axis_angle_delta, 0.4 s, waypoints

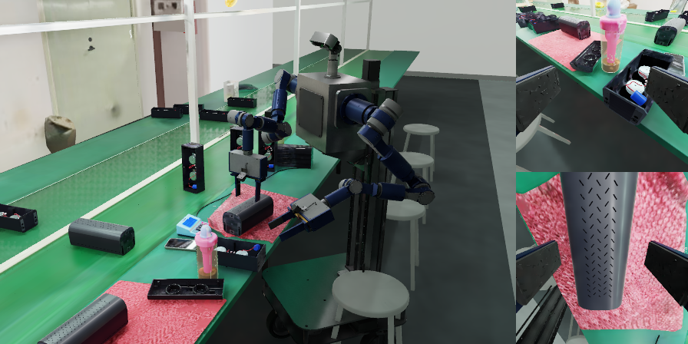R 369 35 130, 1 0 -100, 58 -82 1, 86. L 389 397 150, 93 0 -38, 0 -100 -2, 86. Camera 953 1735 884, -33 -88 -34, -94 35 0

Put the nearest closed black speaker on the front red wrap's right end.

right position: -0.4 0.8 -4.2; rotation: -0.42 0.77 0.48 1.5
